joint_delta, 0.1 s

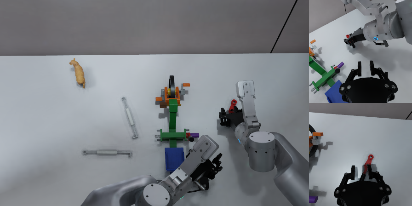R joints 33 32 -44 -95 72 41 -44, 569 -145 59, 73 11 -67, 16 -99 1, 32. L joints -42 36 71 -120 -70 29 36, 406 -71 140, 61 -63 -48, -69 -72 7, 21. Camera 110 81 1052, 44 0 -90, 1 -100 0

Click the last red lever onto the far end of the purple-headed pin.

R503426537540528511384501 L500500500500500500500499
